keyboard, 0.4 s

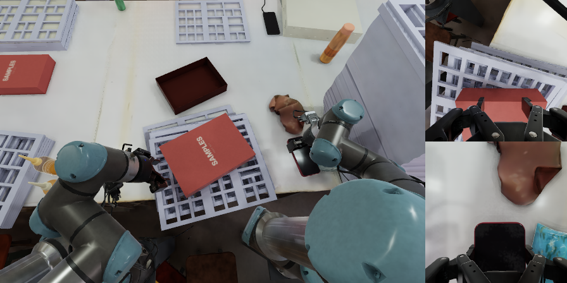R 395 756 282, 0 100 0, 97 0 23, 80. L -145 637 149, 29 94 16, -53 2 85, 68. Camera 804, 4 93 38, 100 -4 0

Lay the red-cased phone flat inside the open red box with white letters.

R> a47 r38 w41 x41
